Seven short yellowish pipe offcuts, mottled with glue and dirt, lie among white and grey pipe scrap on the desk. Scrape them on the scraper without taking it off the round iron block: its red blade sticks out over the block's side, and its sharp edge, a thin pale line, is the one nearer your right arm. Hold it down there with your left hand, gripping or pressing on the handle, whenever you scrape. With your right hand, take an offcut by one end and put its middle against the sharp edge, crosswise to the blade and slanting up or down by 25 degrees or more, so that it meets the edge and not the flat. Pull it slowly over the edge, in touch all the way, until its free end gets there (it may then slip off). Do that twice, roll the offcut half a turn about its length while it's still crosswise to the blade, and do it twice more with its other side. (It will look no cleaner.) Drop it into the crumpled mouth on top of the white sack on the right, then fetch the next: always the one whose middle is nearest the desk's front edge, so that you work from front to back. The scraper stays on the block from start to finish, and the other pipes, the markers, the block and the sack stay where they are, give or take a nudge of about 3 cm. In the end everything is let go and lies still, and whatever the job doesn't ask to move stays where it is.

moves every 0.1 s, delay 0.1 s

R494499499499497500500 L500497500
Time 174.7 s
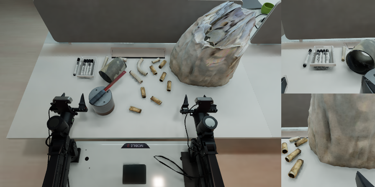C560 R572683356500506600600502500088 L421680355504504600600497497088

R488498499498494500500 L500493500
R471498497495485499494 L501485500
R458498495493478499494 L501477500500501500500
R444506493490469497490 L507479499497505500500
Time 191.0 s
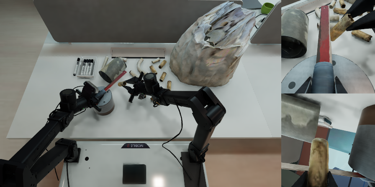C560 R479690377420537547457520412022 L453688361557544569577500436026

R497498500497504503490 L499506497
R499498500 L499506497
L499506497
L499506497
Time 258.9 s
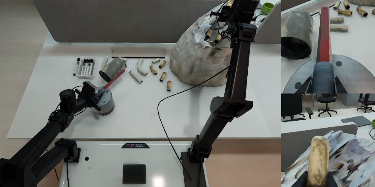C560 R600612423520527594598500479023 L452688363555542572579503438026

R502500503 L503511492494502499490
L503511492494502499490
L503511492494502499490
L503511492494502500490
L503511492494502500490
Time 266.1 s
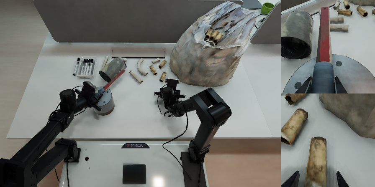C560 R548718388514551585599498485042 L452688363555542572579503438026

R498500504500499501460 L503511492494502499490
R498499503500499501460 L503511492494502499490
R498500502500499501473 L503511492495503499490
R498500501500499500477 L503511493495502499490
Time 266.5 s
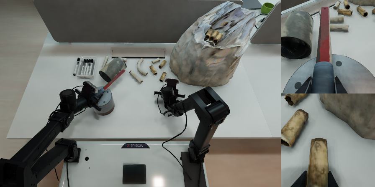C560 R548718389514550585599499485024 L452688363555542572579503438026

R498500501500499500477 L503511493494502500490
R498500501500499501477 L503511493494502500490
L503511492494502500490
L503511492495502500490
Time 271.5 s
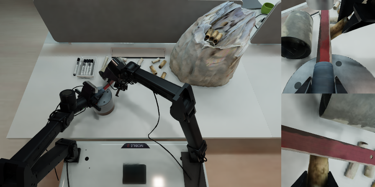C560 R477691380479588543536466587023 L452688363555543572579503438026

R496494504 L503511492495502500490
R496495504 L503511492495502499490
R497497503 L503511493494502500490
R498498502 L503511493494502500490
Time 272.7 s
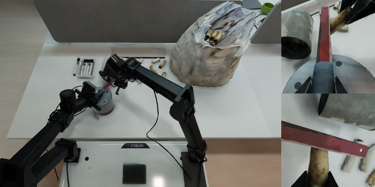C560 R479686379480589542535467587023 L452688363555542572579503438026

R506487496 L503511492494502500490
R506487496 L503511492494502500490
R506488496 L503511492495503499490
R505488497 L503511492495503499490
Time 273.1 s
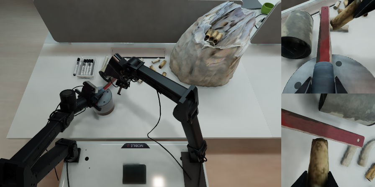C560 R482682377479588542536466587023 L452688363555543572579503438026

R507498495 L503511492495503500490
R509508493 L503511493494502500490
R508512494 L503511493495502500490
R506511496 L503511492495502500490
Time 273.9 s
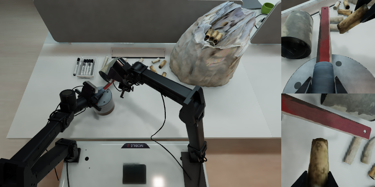C560 R482688376479588543536466587023 L452688363555543572579503438026

R482510515 L503511492495502500490
R485500513 L503511492495502500490
R490493509 L503511493495502499490
R495494505 L503511493494502499490
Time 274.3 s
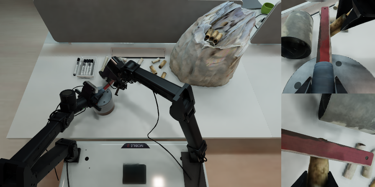C560 R476689381478587544536466587023 L452688363555542572579503438026

R498497502 L503511492494503499490
R498497503 L503511492495502500490
R499496502 L503511492495502500490
R500495501 L503511493495502500490
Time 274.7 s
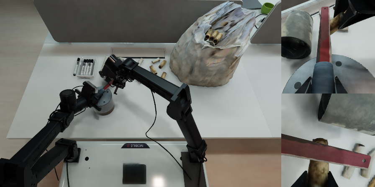C560 R476689381480588542535466587023 L452688363555542572579503438026

R502492499 L503511493494502499490
R504490497 L503511492494502500490
R506488496 L503511492495502500490
R506487496 L503511492495502500490
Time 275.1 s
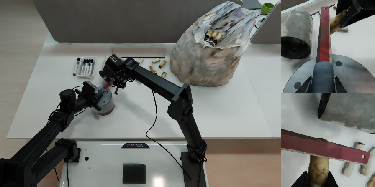C560 R478688380480589542535467587023 L452688363555543572579503438026

R506487496 L503511493495502499490
R506487497 L503511493494503499490
R505487497 L503511492494503499490
R505487497502501502490 L503511492495502500490
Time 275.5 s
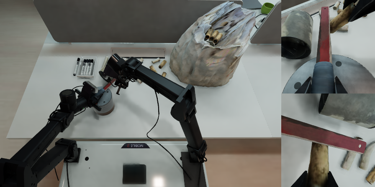C560 R480685378481589541535467588023 L452688363555542572578502438026

R505487497502501502490 L503511492495502500490
R506487497502501502490 L503511492495502500490
R507494496 L503511492495502500490
R509504494 L503511492495502500490
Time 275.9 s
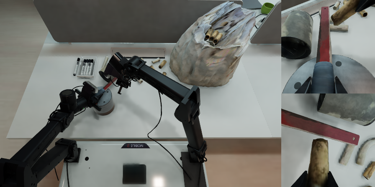C560 R483680376479588543536466587023 L452688363555542572579503438026

R509512494498503503490 L503511492494502499490
R508515494496505505490 L503511492494502499490
R503511497489511511490 L503511493494502499490
R499507500484516515490 L503511493494502500490
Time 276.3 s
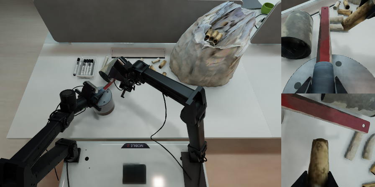C560 R486686373478590539542473587023 L452688363555542572579503438026

R496505501475523521490 L503511492494502500490
R495507500468528524490 L503511492495502499490
R494507499464531526490 L503511492495502499490
R493505499462533527490 L503511492494502499490
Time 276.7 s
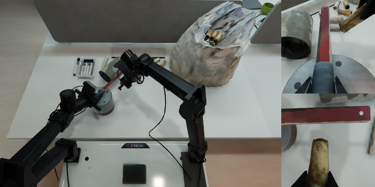C560 R485687375462591518571517569023 L452688363555542572579503438026

R491504499462533527490 L503511492494502500490
R490503500462534527490 L503511492494502500490
R489503501462534527490 L503511492494502500490
R489499502462534527490 L503511492494502499490
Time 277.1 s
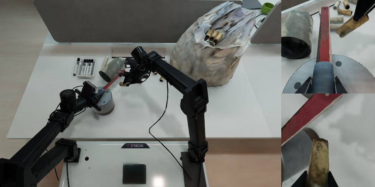C560 R482690375435576498576565506023 L452688363555543572579503438026

R489494504463535527490 L503511492494502499490
R490493505464536526490 L503511492495502499490
R490493505464537525490 L503511492495502499490
R491493506464537525490 L503511492494502499490
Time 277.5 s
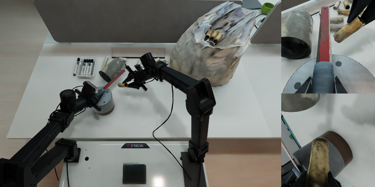C560 R480691375418558503548572450023 L452688363555542572579503438026

R491492507465538525490 L503511493494502499490
R492492508466538524490 L503511492494502499490
R492491509470535520490 L503511492494502500490
R494491509474532517490 L503511492494502500490
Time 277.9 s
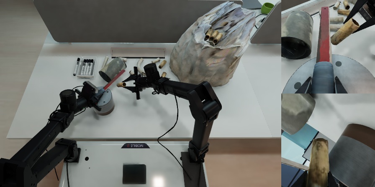C560 R478691377412542524498547412023 L452688363555542572579503438026

R496493507481525513490 L503511492494502500490
R496495506486518509490 L503511492494502499490
R498496504493510505490 L503511492494502499490
R499496503498505503490 L503511492495502499490
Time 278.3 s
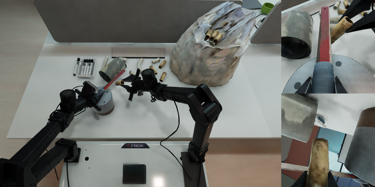C560 R476690379416539538471528408023 L452688363555542572579503438026

R500496501 L503511493495502499490
R500497501 L503511493494502499490
R500498500 L503511492494503499490
R500497500 L503511492494503500490
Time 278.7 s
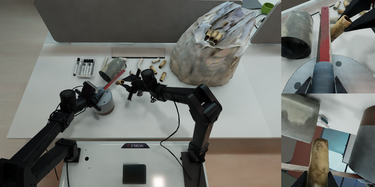C560 R476690380416538539470528409023 L452688363555542572579503438026

L503511492495502500490
L503511492495502500490
L503511492495502500490
L503511492494502500490
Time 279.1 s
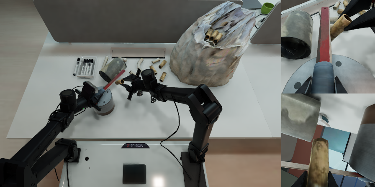C560 R476689380416538540469528409023 L452688363555542572579503438026

L503511492494502500490
L503511492494502500490
L503511492494502499490
L503511492494502499490
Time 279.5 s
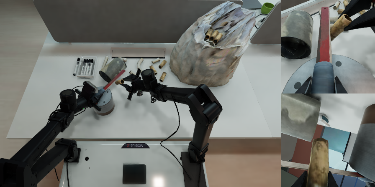C560 R476689380416537540469528409023 L452688363555543572579503438026

L503511492495502499490
R498499501 L503511492495502500490
R496497502 L503511492494502500490
R495495504 L503511492494502499490
R494495506 L503511492494502499490
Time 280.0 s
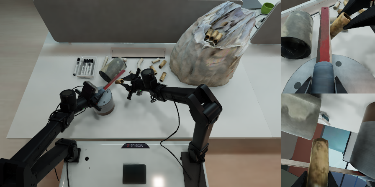C560 R475687380416536540469529409023 L452688363555542572579503438026

R496499504 L503511492494503500490
R496498503 L503511492494503500490
R498496502 L503511492495503500490
R499494501 L503511492495503500490
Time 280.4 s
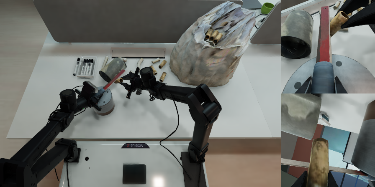C560 R475688381416538539470527409023 L452688363555543572579502439026

R501491500 L503511492495503500490
R503488498 L503511492495503500490
R505486497 L503511492495502500490
R505485497 L503511492495502500490
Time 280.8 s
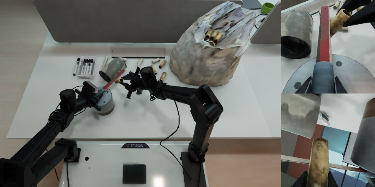C560 R476686380417539539470527409023 L452688363555543572579502438026

R504485497 L503511492495503500490
R504485498 L503511492495503500490
R505485498 L503511492495503500490
R505484497 L503511492495502500490
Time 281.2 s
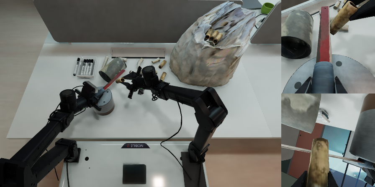C560 R478682378417539539470527409023 L452688363555543572579503438026

R505485497 L503511492495502500490
R504485497 L503511492495503500490
R506492496 L503511492495503500490
R509501494 L503511492495503500490
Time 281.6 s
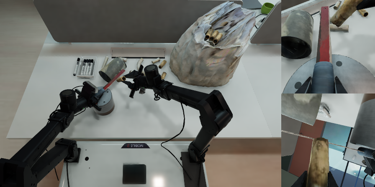C560 R480677377416537540469528409023 L452688363555543572579503439026

R511511493 L503511492495503500490
R510513493 L503511492495503500490
R501513499 L503511492495503500490
R493514506 L503511492495502500490
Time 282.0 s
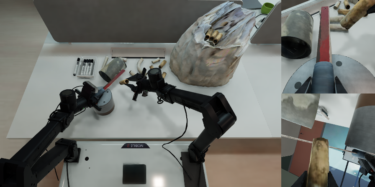C560 R483681374416537540469527409023 L452688363555543572579503438026

R486519511 L503511492495502500490
R483522514 L503511492495503500490
R483512514 L503511492495503499490
R485502514 L503511492495503499490
